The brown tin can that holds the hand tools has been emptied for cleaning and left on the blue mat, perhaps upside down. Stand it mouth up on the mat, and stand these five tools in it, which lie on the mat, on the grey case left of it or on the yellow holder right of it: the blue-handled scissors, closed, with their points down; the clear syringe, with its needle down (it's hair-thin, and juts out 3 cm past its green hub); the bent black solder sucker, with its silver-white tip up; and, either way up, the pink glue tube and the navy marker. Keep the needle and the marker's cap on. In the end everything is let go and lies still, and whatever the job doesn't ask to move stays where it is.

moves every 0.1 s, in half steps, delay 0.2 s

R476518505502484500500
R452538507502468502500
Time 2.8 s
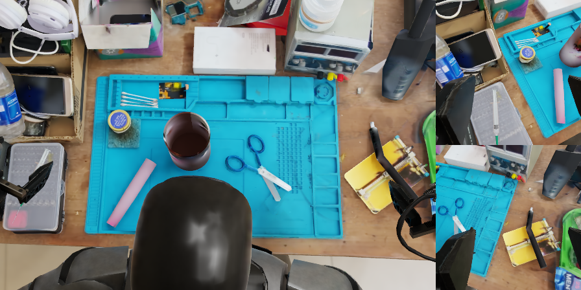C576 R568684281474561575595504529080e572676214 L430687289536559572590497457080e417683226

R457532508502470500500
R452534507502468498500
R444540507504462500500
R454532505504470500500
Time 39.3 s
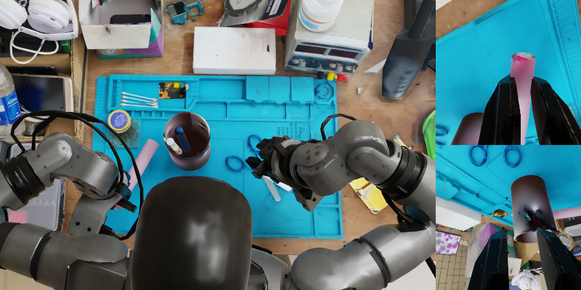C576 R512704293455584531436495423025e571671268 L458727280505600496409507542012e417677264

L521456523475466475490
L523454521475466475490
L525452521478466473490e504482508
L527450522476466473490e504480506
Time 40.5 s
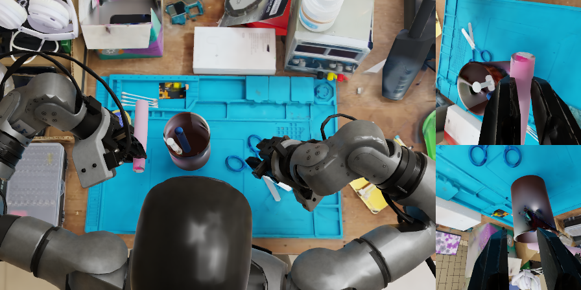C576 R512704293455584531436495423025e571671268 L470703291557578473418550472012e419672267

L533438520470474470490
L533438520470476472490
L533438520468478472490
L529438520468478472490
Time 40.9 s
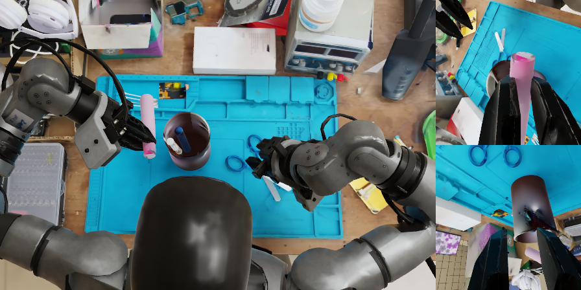C576 R512704293455584531436495423025e571671268 L474695294570565472431554453012e419672268

L527438520466480472490
L525440517465480474490
L525442517463482474490
L523454513463484476490
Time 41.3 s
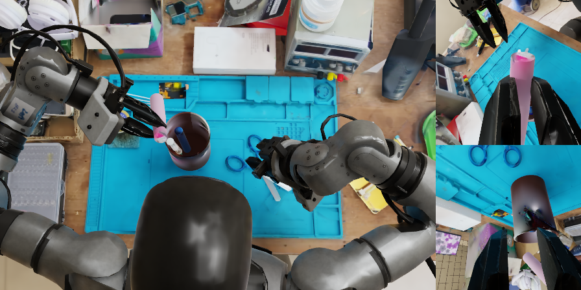C576 R512704293455584531436495423025e571671268 L480685297584545469448550431012e420672270

L522462509463486476490
L520472507463486476490
L520480503461486478490
L514486501475490485490
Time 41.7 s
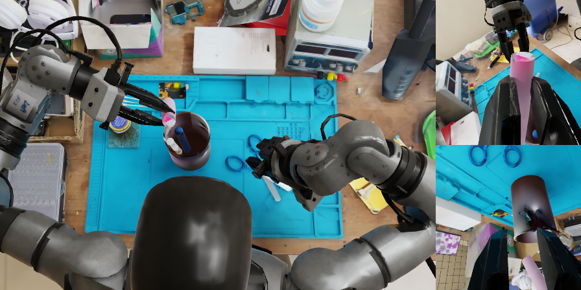C576 R512704293455584531436495423025e571671268 L483679299592526470462538416012e420672271

L512488499475492487490
L510490499471490484490
L508492498479492487490
L506494496479494487490
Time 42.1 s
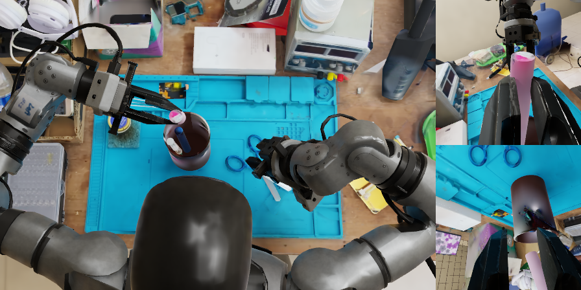C576 R512704293455584531436495423025e571671268 L486678299595512472470523407012e420673270

L506496494477494487490
L504496494477494489490
L504492496488496493490
L502490500
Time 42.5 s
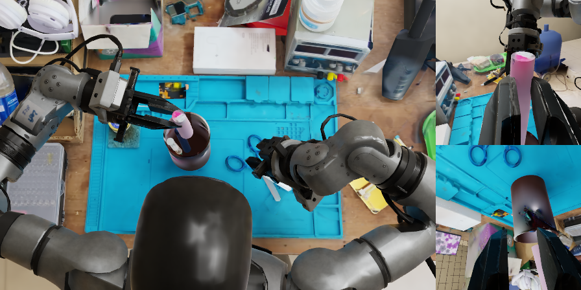C576 R512704293455584531436495423025e571671268 L487679298597501476476509403012e419674269

L500492500
L500492500
L500492500
L500492500
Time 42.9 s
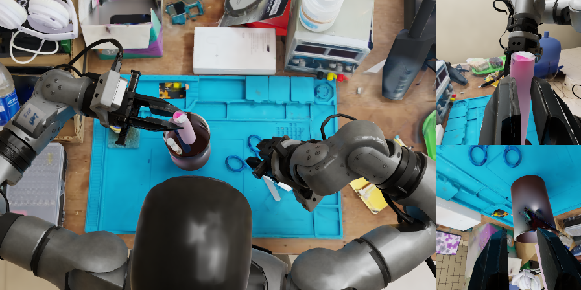C576 R512704293455584531436495423025e571671268 L487679298597498477477505403012e419674268

L500492502
L500494500
L500494500
hold
hold
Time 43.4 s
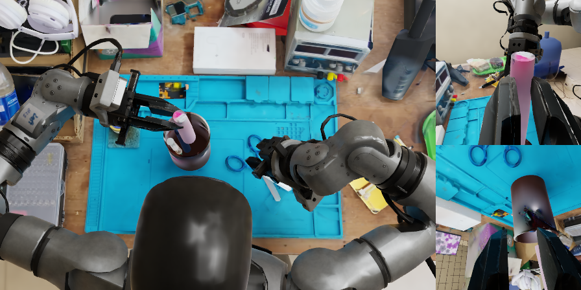C576 R512704293455584531436495423025e571671268 L487678298597498477477506403012e419674268

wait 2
L501500512498500502508
L505500522496500504500
L506500532494500504500
L504504534492498506500
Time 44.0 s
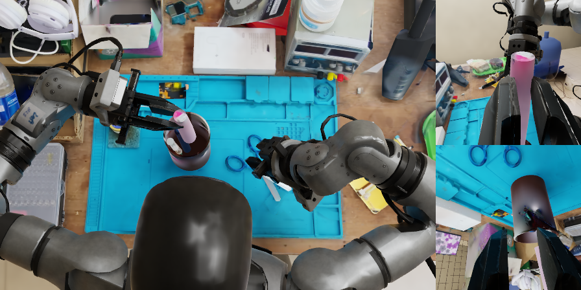C576 R512704293455584531436495423025e571671268 L488678299597498477477506403013e419674269

L504506534492498508500
L504506534492498508500
L503520522494500506500
L499534512
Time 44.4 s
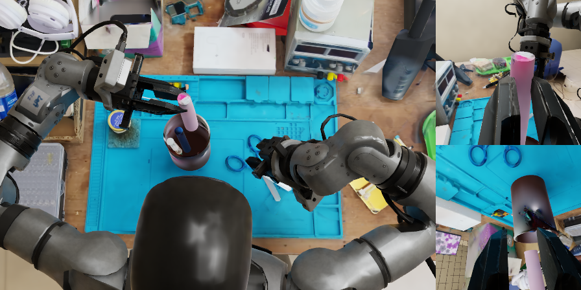C576 R512704293455584531436495423025e571671268 L489677304597499477477502403013e421675273

L500552502
L502564500
L502570500
L502570500
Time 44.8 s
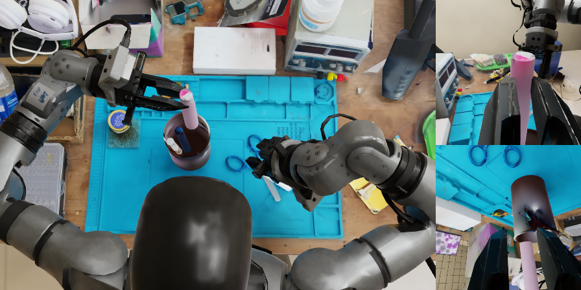C576 R512704293455584531436495423025e571671268 L489681306597499478478499403013e423677274

L502568500
L502562500
L502550500
L500542498e508530498
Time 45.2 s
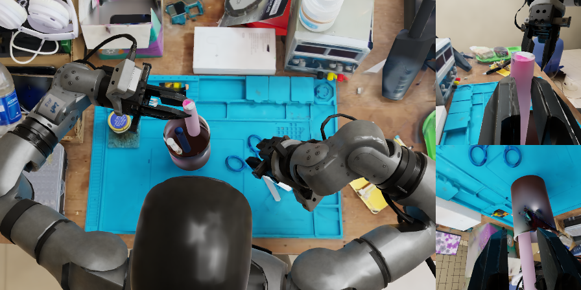C576 R512704293455584531436495423025e571671268 L490693307598499478478499402013e424683275

L500536498e506528498
L500530498
L502520500
L502518498
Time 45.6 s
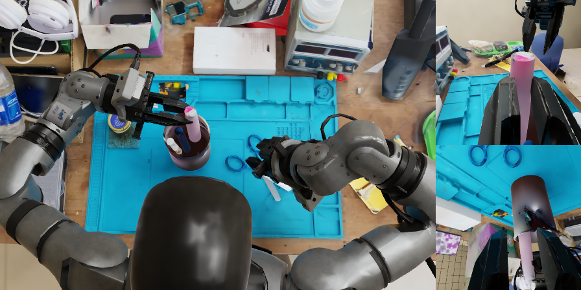C576 R512704293455584531436495423025e571671268 L490700307598499478478498402013e425688275

L502518496
L502520496
L502520496
L502520496
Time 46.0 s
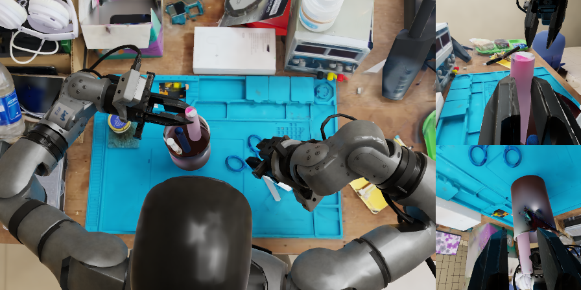C576 R512704293455584531436495423025e571671268 L490702307598499478478499402013e426690275

L500518494
L500514494500502504515
L502510494500502504515
L502510494500502502509
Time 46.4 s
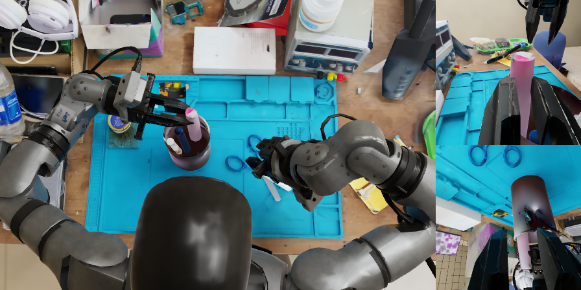C576 R512704293455584531436495423025e571671268 L490704308598499479479500402013e427691276

L502510492
L502510492
L502508494
L502504496
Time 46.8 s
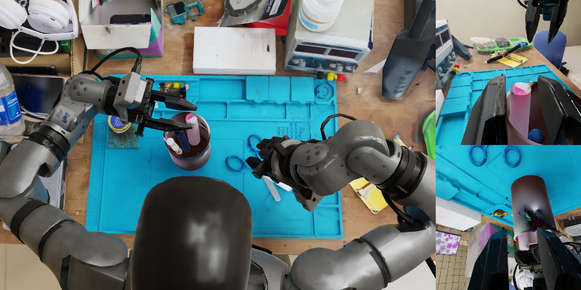C576 R512704293455584531436495423025e571671268 L490704308598499479479501402027e427691276

L500502496
hold
hold
hold
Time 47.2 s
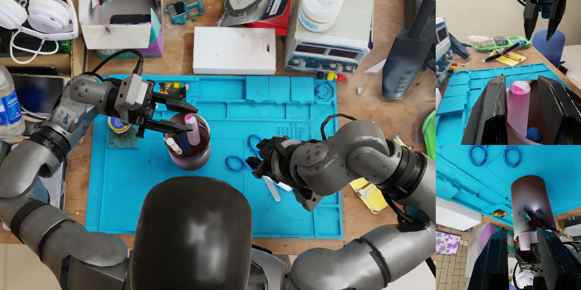C576 R512704293455584531436495423025e571671268 L490705307598500478478500402027e427691275

hold
R506524504493504490500 L480490507
R511548511483508477500 L457480510
R513564513478510471506 L459452524496488506500
R513566511474510470506 L474426533495478510500
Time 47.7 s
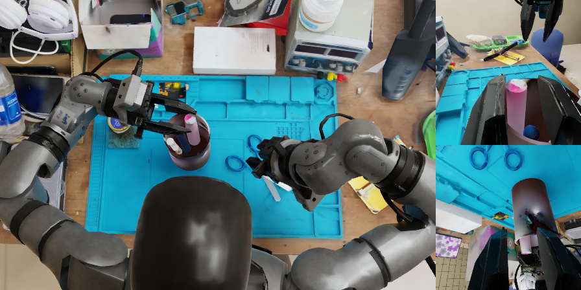C576 R512706294458586530435495424025e570671269 L488705306597501477477499403027e426690275

R512546505481508479500 L493436524496482506500
R510542505483506479510 L483454523496480506540
R510542505483506477510 L470466530496474508540
R506538504483504479505 L466468532498474508539
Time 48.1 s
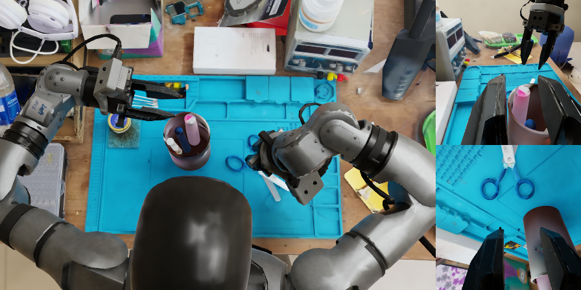C576 R514715296472594521431496428030e565672275 L483697310599507485485497401027e423683273

R508532502487504483500 L468476526498478504520
R506524500491504487500 L471484522498482502508
R502516500493502490500 L473486518500484500500
R500510502494502492500 L477490517500486500500
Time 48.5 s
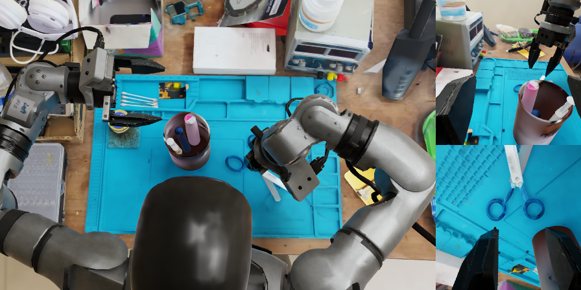C576 R516722297486598513427498431039e560673279 L477694315599513499500493400079e420678270

R498508502494500494500 L477490515500488500500
R498506500496500496500 L481490515500490500500
R498506500496500496500 L481490513500490500500
R498504500498498496500 L481490513500490500500
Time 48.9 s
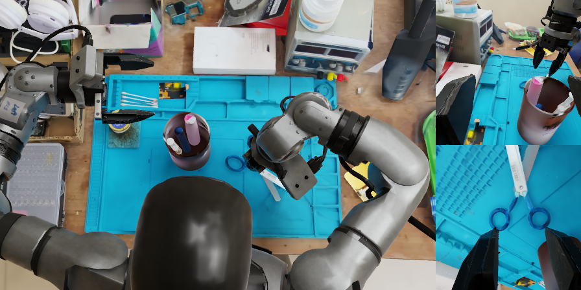C576 R516725297491599509426500433039e558674281 L474693316599515505506493400079e419677268

R496504500498498496500 L481490513500490500500
R496502500498498496500 L485492513500490498500
R496500500 L489492511500492498500
R496496500 L492492508502494498500
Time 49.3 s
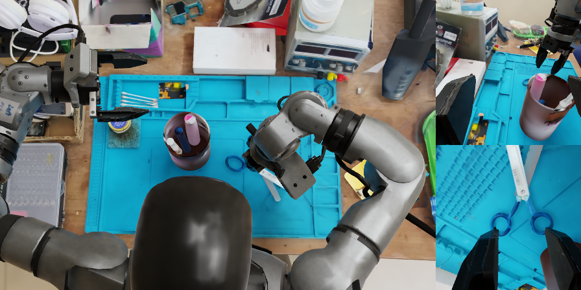C576 R517727297494600508425501433039e557674282 L472693317598516509510492401079e419676267

R494496500 L494490506
R494496500 L494490506
R494494500 L496490508
R496496500 L496492506
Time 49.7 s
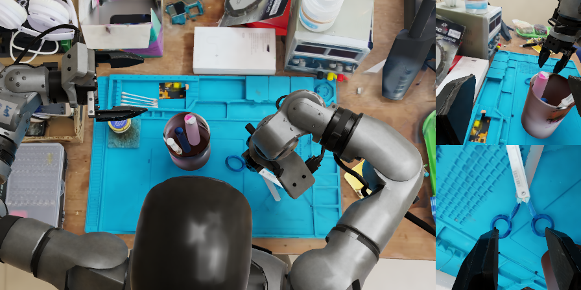C576 R517727297495600507425501434039e557674282 L471693318598517510512492401079e418676267

L498496504
hold
hold
hold
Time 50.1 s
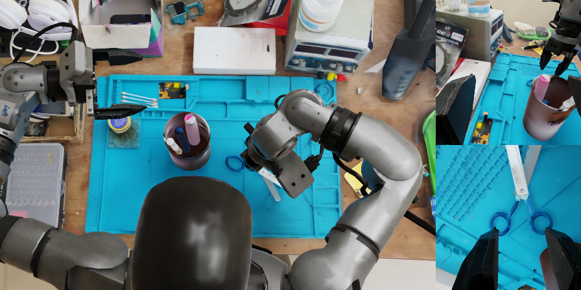C576 R516727297495600507426501433039e556674282 L471692318598516512513493401079e418676267

hold
R498528498
R496558498
R498562504
R501546510
R503526510
R504516508
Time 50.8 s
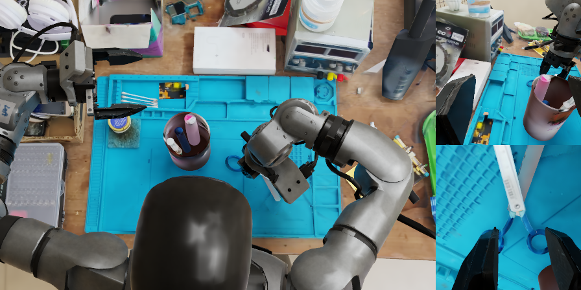C576 R515735296495600506426500432039e555680282 L471692318598516512513493401079e418676267

R504508504502500500460
R502506502500498500460
R500504500500500500475
R498504496498500502485
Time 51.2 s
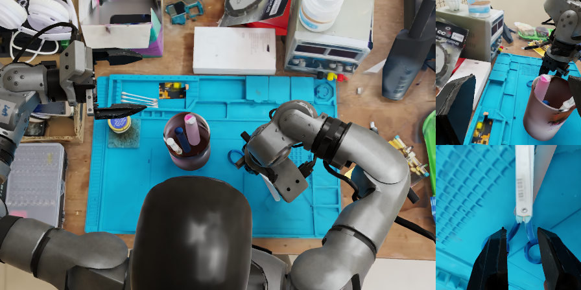C576 R516737297495600508426502433021e555682281 L471692318598516512513493401079e418676267

R498504496498500500485
R498504496498500500485
R498504496498500500540
R498504496498500500540
R500504498500500500540
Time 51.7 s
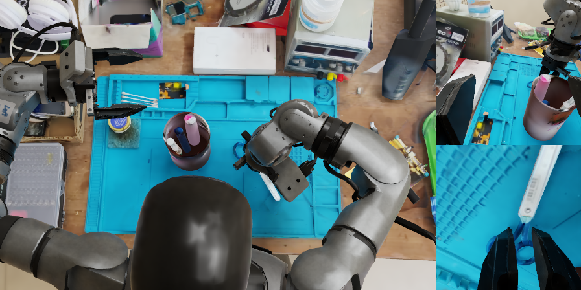C576 R516737298495600508426502432016e555682281 L471692318598516512513493401079e418676267

R504500502502500500525
R504500502502500500511
R504498504
R502498502
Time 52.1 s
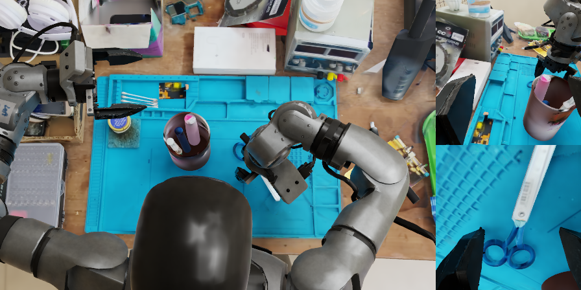C576 R515738296495600506427500432064e555683281 L471692318598516512513493401079e418676267

hold
hold
R489498513
R476496527
R468496538
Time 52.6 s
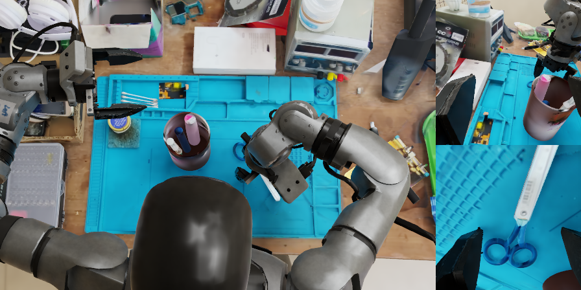C576 R515738297494600507427501432067e554683282 L471692318598516512513493401079e418676267

R468498540
R480502527
R491504512
R500504502
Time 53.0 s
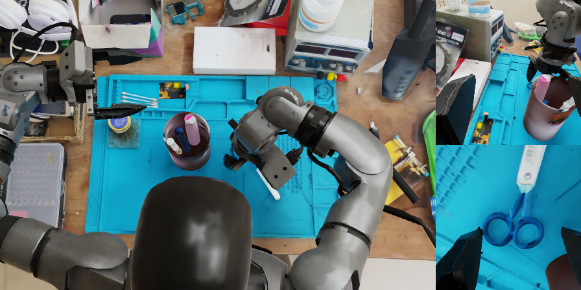C576 R510737303494600508427501432067e549682285 L471692318598516512513493401079e418676267

R498502500500500498460
R498502500500500500460
R498502498500500500460
R496500498498498500460
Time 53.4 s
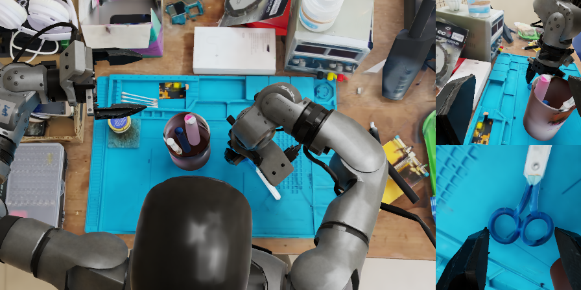C576 R510738304495600508426501433056e547682285 L471692318598516512513493401079e418676267

R498500498500500500460
R498486498
R496472498
R498454498
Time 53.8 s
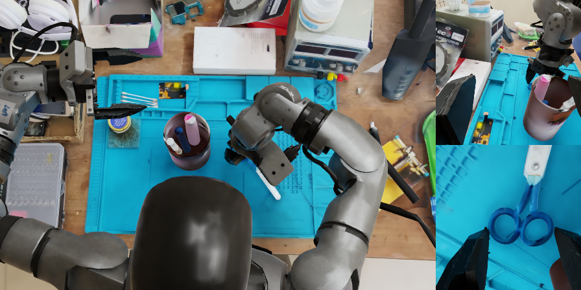C576 R510738304495600508426501432055e547682286 L471692318598516512513493401079e418676267

R498444498
R500462496
R498484494
R500496498e500488502
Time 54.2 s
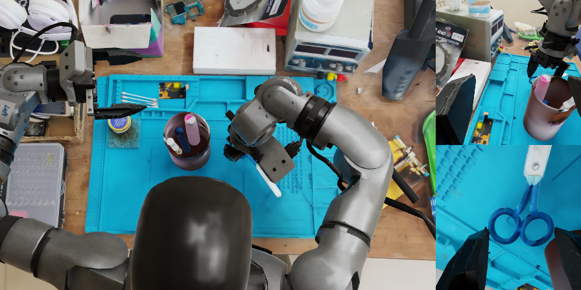C576 R509730304495600508426502432055e548677286 L471692318598516512513493401079e418676267

R500496500e500488502
R502496502
R502498504
R502498504
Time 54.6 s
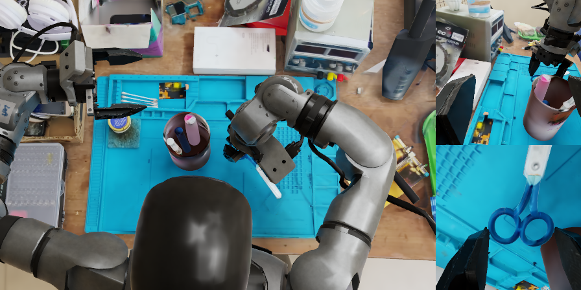C576 R509729303495600507426501432055e548675286 L471692318598516512513493401079e418676267

R502498504
R500498502
hold
hold
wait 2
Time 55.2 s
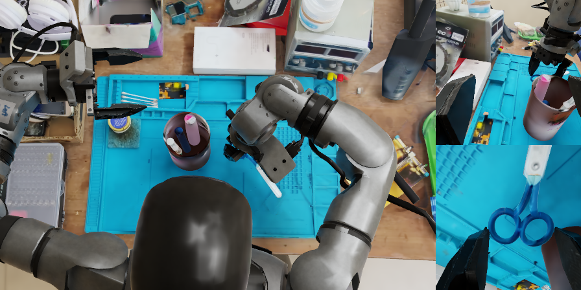C576 R509729304495600507426501432055e549674286 L471692318598516512513493401079e418676267

R504476508505500516490
R505452516512502531490
R499432518516500541490
R485424513518498543490
R479416517517498545490
R471414516515496545490
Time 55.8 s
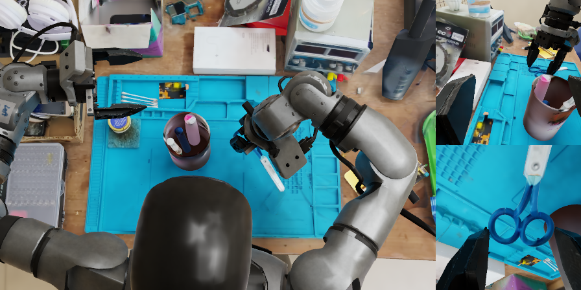C576 R511721306479597514425493434055e555673283 L471692318598516512513493401079e418676267

R459416518513492547490
R451420517513492545490
R445428517511488545490e498504502
R439432515509486545490e490506507
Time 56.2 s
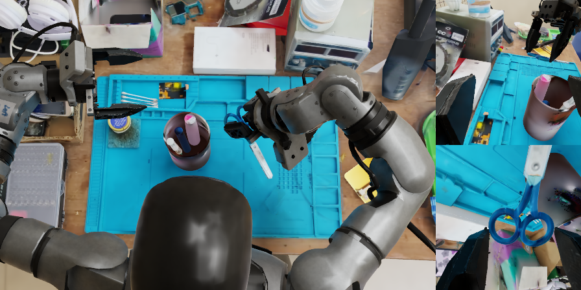C576 R506707310453586522430480431055e560673280 L471692318598516512513493401079e418676267

R441436517510484543490
R439432515507480545490
R449436511508478541490
R457440508506476538490e485500509
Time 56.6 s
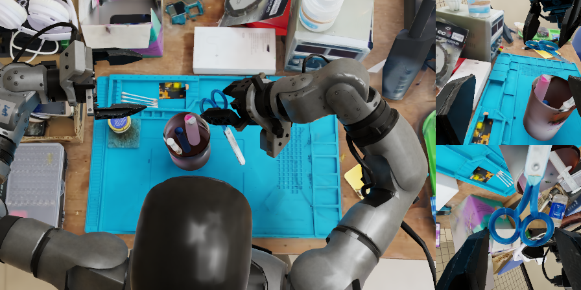C576 R495695312431569520445467423055e558674281 L471692318598516512513493401079e418676267

R466446504508476537490e494496504
R468448504510476537490
R472454500512474537490
R476458497512472537490
